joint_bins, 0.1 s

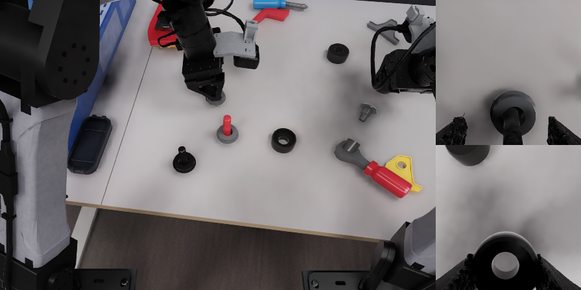R joints -23 101 59 -25 -22 -23, 380 -319 49, 49 20 -85, 12 -98 -17, 44. L joints -25 123 95 -56 14 64, 377 10 44, -1 -26 -97, -100 1 0, 61. Camera -84 -3 555, 53 1 -85, 1 -100 -1

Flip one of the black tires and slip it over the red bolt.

131 119 115 140 120 143 0 131 121 119 141 136 121 199
